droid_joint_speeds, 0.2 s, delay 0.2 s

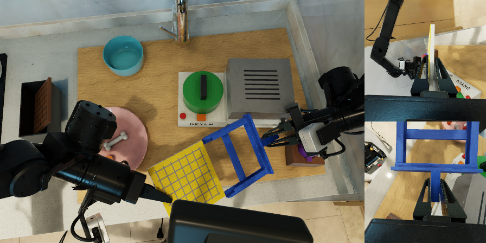R joints 11 122 -119 76 54 -129, 369 -130 137, -29 81 -52, 80 50 33, 14. L joints -34 80 -55 18 -45 153, 217 77 215, -18 -88 -44, 12 43 -90, 7. Camera 208 44 702, 30 4 -95, 13 -99 0

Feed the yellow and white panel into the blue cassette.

[0.01, 0.00, 0.00, 0.00, 0.00, 0.00, 1.00, 0.00, 0.10, -0.05, -0.05, 0.00, 0.00, 0.98]
